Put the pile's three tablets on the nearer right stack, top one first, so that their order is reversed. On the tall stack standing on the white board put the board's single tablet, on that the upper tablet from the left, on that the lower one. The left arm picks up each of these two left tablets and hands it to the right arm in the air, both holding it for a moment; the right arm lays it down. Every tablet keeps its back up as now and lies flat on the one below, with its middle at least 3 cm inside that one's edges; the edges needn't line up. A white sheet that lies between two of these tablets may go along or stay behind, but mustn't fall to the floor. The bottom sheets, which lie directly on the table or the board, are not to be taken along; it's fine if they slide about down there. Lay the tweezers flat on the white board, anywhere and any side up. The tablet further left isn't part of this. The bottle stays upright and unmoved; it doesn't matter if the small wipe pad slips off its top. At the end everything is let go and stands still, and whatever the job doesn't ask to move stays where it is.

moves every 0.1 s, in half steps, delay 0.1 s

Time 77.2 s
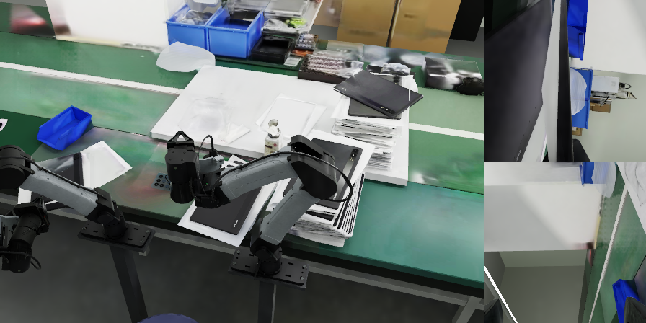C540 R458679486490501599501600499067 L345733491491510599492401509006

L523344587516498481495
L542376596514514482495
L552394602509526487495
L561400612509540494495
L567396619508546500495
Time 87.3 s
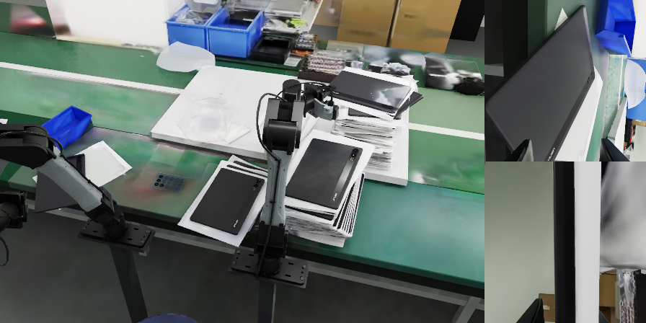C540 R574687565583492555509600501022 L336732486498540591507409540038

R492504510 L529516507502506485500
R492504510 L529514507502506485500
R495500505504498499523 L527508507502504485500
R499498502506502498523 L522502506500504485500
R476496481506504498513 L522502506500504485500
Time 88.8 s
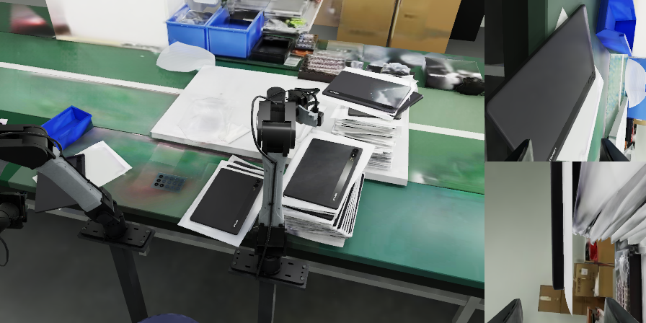C540 R561689560582492557509600502045 L336732486498540592508409540038

R507490494 L524502506500504485500
R507490494 L522502506502504485500
R509490494 L522502506502504485500
R509492494 L524502506502504485500
R507492494 L522502506502504485500
R505492495 L525502508502504485500
R505492495 L522502506500504485500
R505492495 L522502506502504485500
R505492495 L524502506502504485500
R505492495 L524502506502504485500
R505492495 L525502508502504485500
R505492497 L523502508502504485500
R505492497 L525502508502504485500
R505492497 L522502506500504485500
R503492497 L522502506502504485500
R503492497 L524502506502504485500
R503492497 L522502506502504485500
R501492498 L524502506500504485500
R501492498 L522502506502504485500
R499492498 L525502508502504485500
R499492498 L524502506502504485500
R499492498 L525502508502504485500
R499492498 L525502508502504485500
R499492498 L522502506502504485500
R499492498 L523504502496506485500
R499494498 L525508491487506483500
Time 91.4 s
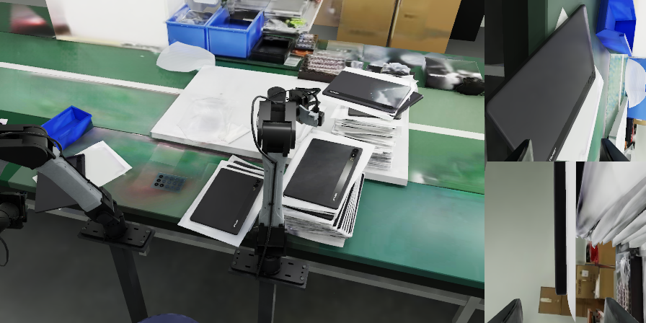C540 R562688559582491556510600502045 L336732486498540591508409540038

L523508486483508482500
L524506487485506483500
L521502492490504484500
L524500496494502485500
L522498498496502486500
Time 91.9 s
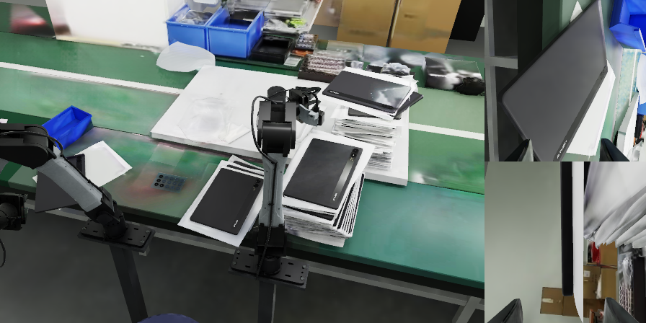C540 R562687559582491556510599502045 L337734484502547588507412546038

L520498499498502486500
L520496499498502486500
L520496499499502488500
L521496501498502486500
L521496501500502485500
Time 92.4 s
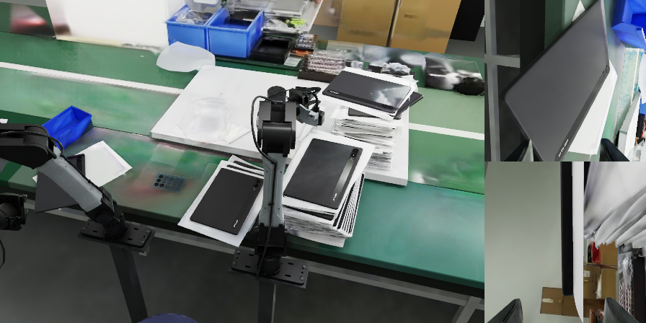C540 R562687559582491556510599502045 L336734484502547588507412547038

L521498501500502485500
L521496501500502485500
L523498500500500485500
L523498502500500485500
L523498502500502485500
L523498502500502485500
L523498502500502485500
L523498502500502485500
L523498502500502485500
L521498501501500487500
L517498502499500490500
L513500501500500494500
L511500501
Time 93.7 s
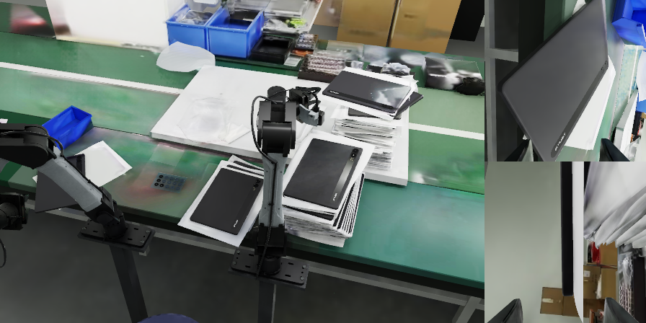C540 R562687559582491556510599502045 L338733484504547588504412547037

L511500501
L509500502
L509500502
L509500502
L509500502
L509500502
L508500500
L504500501
hold
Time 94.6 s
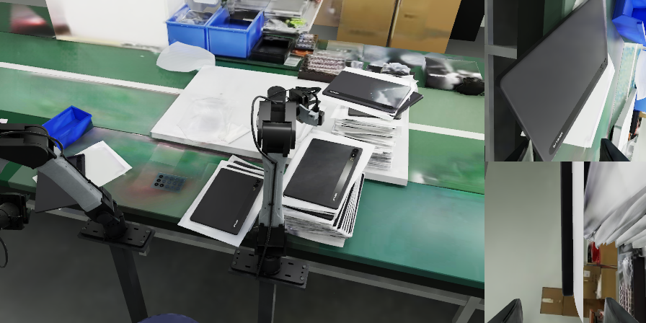C540 R562687559582491556510599502045 L339734484505547588502412547037

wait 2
R451492496497494503500 L500516506520500505500
R403482493493486506500 L495534512540500510500
R364468487493478506505 L496558516553500504500
R347454485498474507505 L494574516556498500500
R356456474498474507505 L486570518548494502500
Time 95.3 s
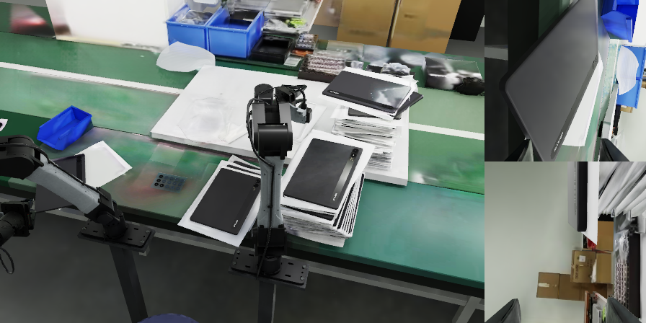C540 R547684559577493564508600501049 L340740485507532594500405532037

R365468468495476505500 L480564520540490502500
R366478457495476505500 L487550530527490501500
R366478449495474505500 L497540542517492502500
R370484440495474505500 L496516549510496506500
R374486432497472505500 L493506552505496509500
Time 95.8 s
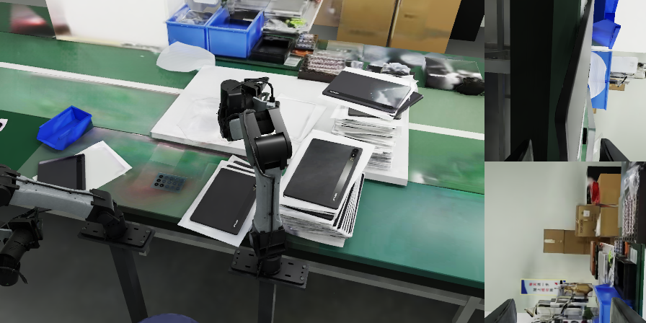C540 R516675552562495579505600502052 L340751489504513599497401513037

R378496425497472505507 L496504549504498507500
R381506420495472503507 L502502545501500504500
R385512411495470503506 L496494532502500501480
R391514403495470503500 L494490518502498499480
R401516394494468502500 L493490506502498499472
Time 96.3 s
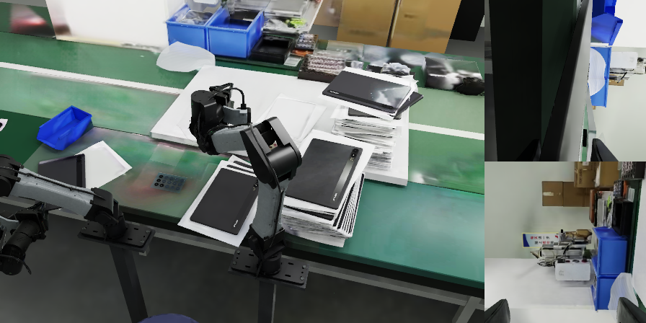C540 R489673536541497591503600502060 L341751498506512599498401512023

R410516389494468502500 L496492501500498500482
R421518382496468501505 L497490503501498502492
R426522379496466501505 L496492501500500506493
R437528372496464499505 L501488502500502500493
R444528370496464499500 L507482502501504496494
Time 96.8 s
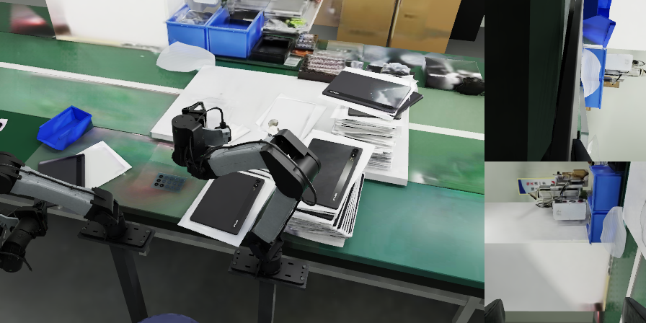C540 R469674512514498599502600501065 L341749498506511599495401511008

R454530365496458501500 L507428496505496488494
R459532364496454501500 L508376492508490483494
R478526411496470499500 L508338500508480477495
R494518460498488499500 L502322508511472472496
R498512499 L520326530515470471496
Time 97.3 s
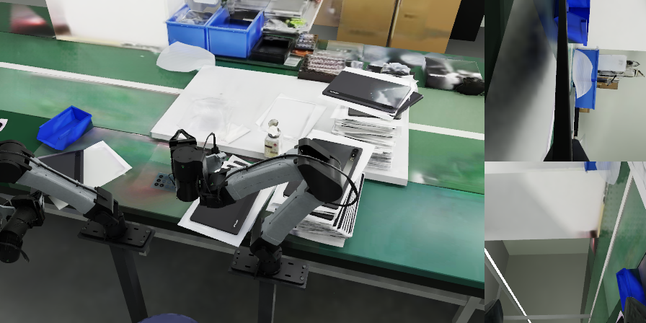C540 R458678486483499599499600500067 L343733498503511599497401511005

R493510504 L534342543519470472496
R492510502 L553370567518490474496
R495508503 L560392585515508479496
R497504503 L557404603513528488496
R497502503 L557402611514536492496
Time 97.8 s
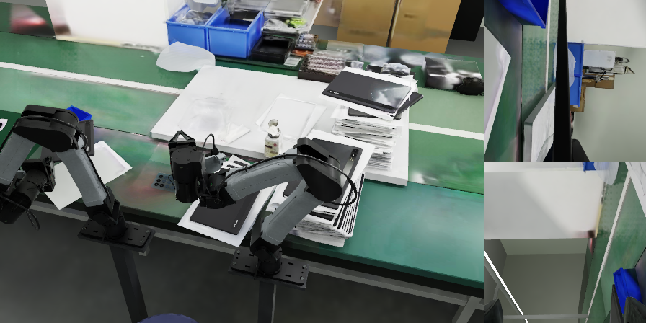C540 R458679486483500599501600500067 L357709508507513599496401513005

R497502503 L567390610517542495496
R497502503 L574376606520544499496
R497502503 L587362595525546500496
R497502503 L602356587529550499496
L614366571529552494496
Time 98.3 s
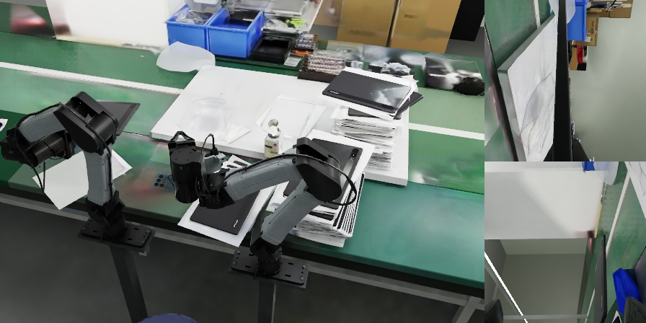C540 R458679486483500599501600500067 L377695528542517589507401516005

L626376560528554488496
R500496500 L633374539529556486496
R500496500 L639368525532558487496
L641362502534560489496
L643362485537562490496
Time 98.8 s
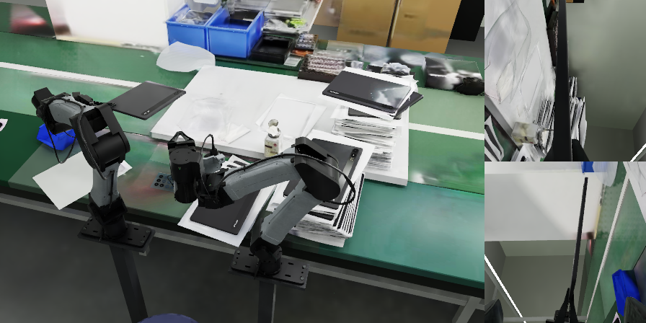C540 R458679487484500599501600500067 L404682536570515570510401512005

L634374466541558491496
L624386454544556494496
L614414440544556494496
L610430433547558498496
L605450426546556500496
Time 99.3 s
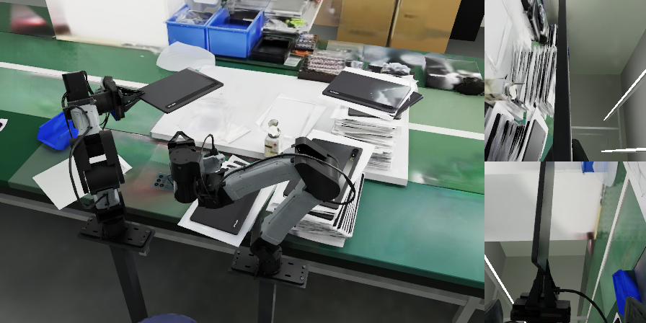C540 R458679487484500599501600500067 L427670532586506550506400502005

L599464420542554501496
L569482440529542500496
L535494470517526502496
L512508497506512500496
L502524514496504499496
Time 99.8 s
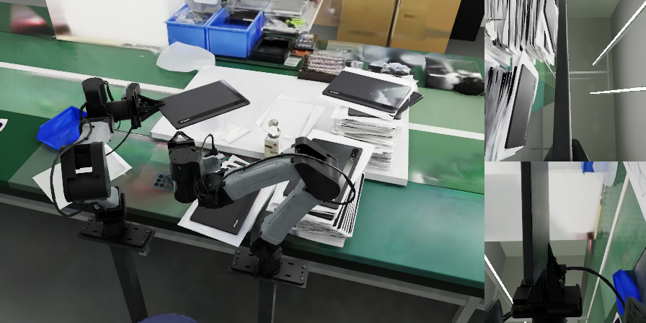C540 R458679487484500599501600500067 L442673522597500524500400500005

L501518512
L503500510506502500496
L503480503517502502496
L503474503521504503496
L503474503522504504496
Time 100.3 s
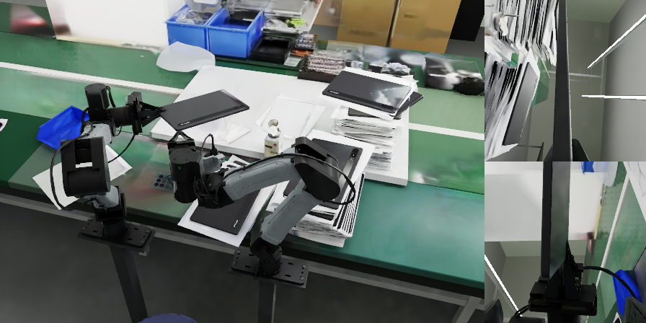C540 R458679487484500599501600500067 L441680523597501525498401511005

L503472503524504504496
L504472501524504504496
L504468501526504505496
L504468501526504505496
L502468501526504505496
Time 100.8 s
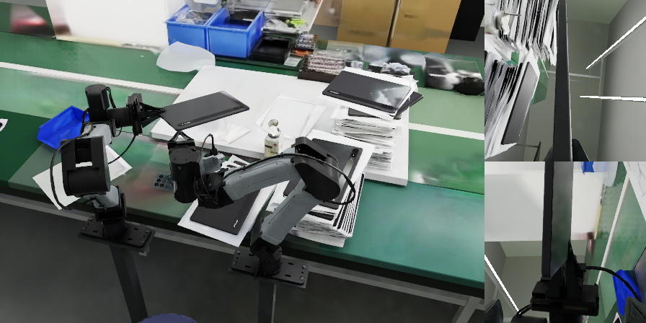C540 R458679487484500599501600500067 L441680523597501524498401514005

L502464501528504505496
L503460503530504504496
L503458503532504504496
L500500500500500500496
L500500500
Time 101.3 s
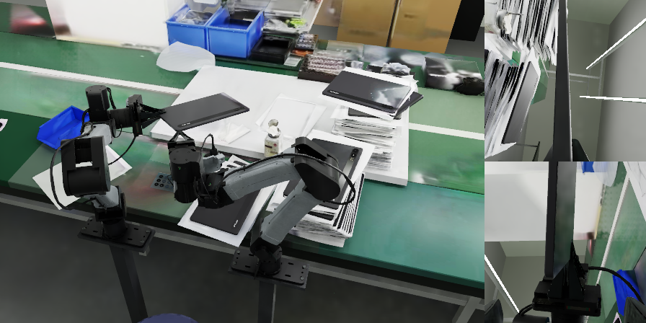C540 R458679487484500599501600500067 L441681523597501524498401514005

hold
L501484502511502501496
L501476502521502503496
L500472500526504503496
L500472500526504503496
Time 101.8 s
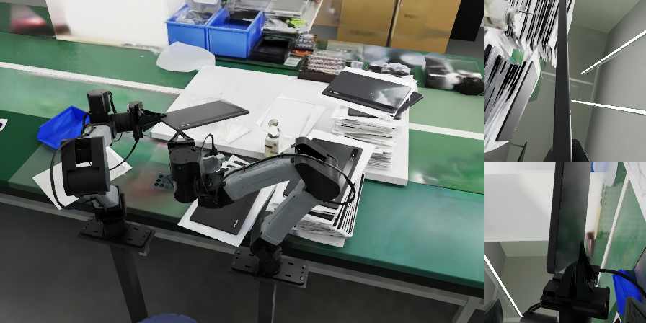C540 R458679487484500599501600500067 L441685523597503526496403525005

L500468500526504503496
L502468499526504503496
R491502521487490497495 L500468500526504503496
R484504540474480495495 L500468500526504503496
R481500559470480496490 L502468499526504503496
R479506561470482496493 L502468499526504503496
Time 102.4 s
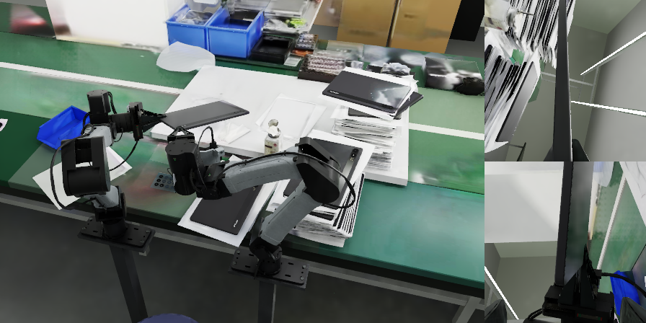C540 R457676492483505598501600495061 L441685523596503526496403526005

R480524555475484490486 L502468499526504503496
R479530551480486487489 L502468499528506505496
R482524548488490493483 L501468498528506505496
R484510548495496503489 L501468498526506503496
R485500531500496506476 L502466499526506503496
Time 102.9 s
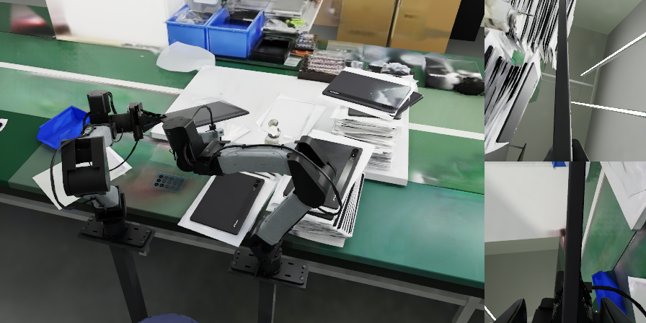C540 R456678504481518596506598482038 L441686523596503527496404526005

R487492514502496508482 L502464499526506503496
R490486503504496507490 L502464499526506503496
R494486502504496507500 L502464499528506503496
R494486502503498505500 L502464499526506503496
R494488502503498505500 L502464499526506503496
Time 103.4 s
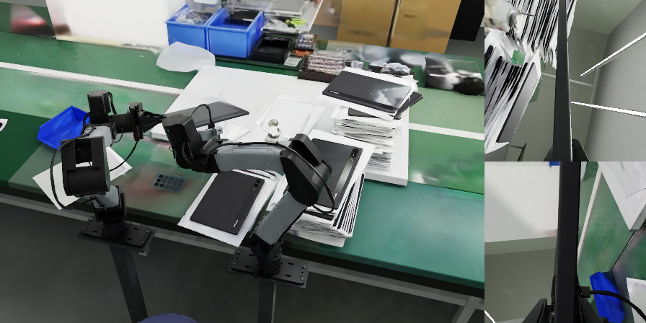C540 R455679507480519596506598481017 L441686523596503527496403526005

R499490498503498505482 L502466499526506503496
R505492497502500506482 L502466499526506503496
R505490497504500507494 L501466498526506503496
R505488497505500503495 L501470498519506501496
R505490497504500501495 L501472498517506502496
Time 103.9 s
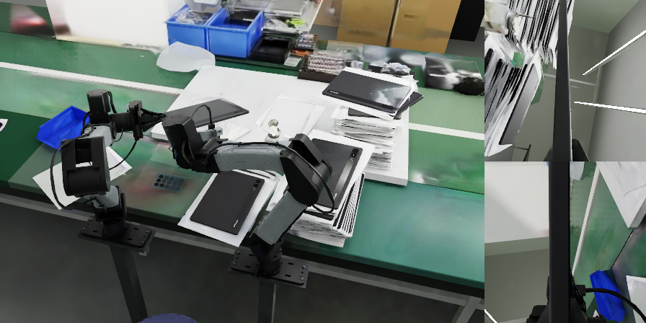C540 R455680507480520596504598480006 L441685524596503527497403522005

R506490498 L502472499517504502496
R510460499510502506495 L501486504511502501521
R513430501516504512495 L498500509506500500521
R507410504521502517495 L497498513513498503540
R503384510529500523495 L496498518520494505526
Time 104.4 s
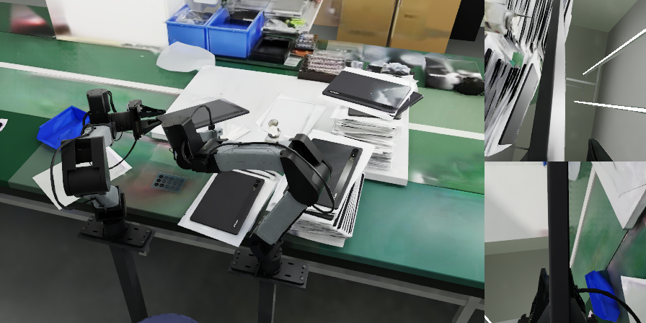C540 R455681506480522595506598479005 L441684524596502527497402521030

R535362561537512531495 L474496536526482505514
R569350612546526540495 L454494552533468508500
R615356645549538537495 L431494568531452508500
R632368645551540528495 L421494575529442509500
R638372622551534520495 L432500587536438519500
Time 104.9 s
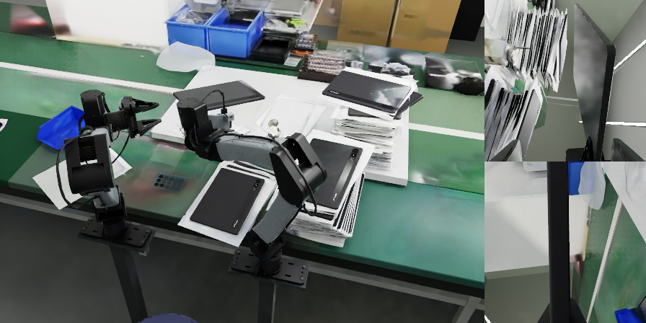C540 R468674524494513599498599487005 L434684530591502541497401511050

R642366607554530515495 L447506595543434528500
R652358588558526509495 L485538597528440542500
R659354575561526504495 L515570595512444553500
R666354555562526498495 L535604576500452570500
R667352542564526491495 L529620563498452585500
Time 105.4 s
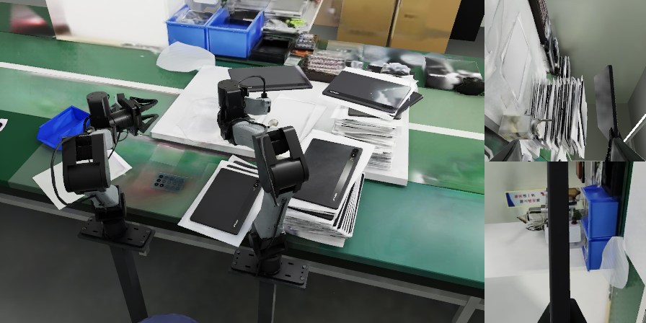C540 R503671547522504597497600496005 L433691542574511566512401502050

R669350521564526485495 L517618539503460603494
R672346508565526479495 L510614522508468614494
R672344487564526475495 L495598503512478623495
R669340473562524469495 L484586494517486626500
R664342454559526466495 L465562487522494629500
